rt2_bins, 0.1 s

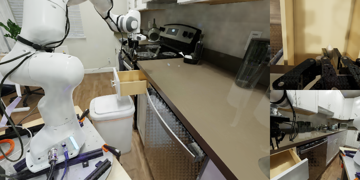R 594 292 40, -3 1 -100, 39 92 0, 16. Camera -23 -494 352, 55 68 -49, 78 -63 0

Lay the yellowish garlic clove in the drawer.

0 128 127 107 127 128 129 255
